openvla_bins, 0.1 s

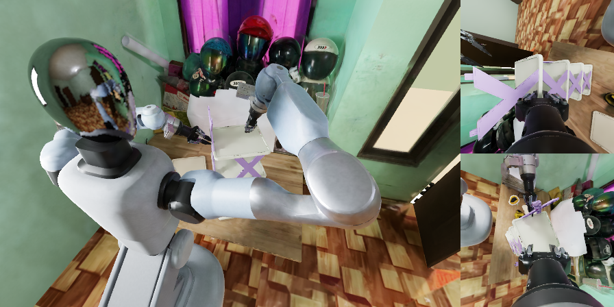R 74 -116 837, -15 27 95, 26 -92 30, 55. L -94 -55 993, 79 34 50, -58 69 45, 17. Camera 1134, 0 -75 -66

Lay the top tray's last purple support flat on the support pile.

108 122 123 133 126 115 137 128 128 128 128 128 128 0
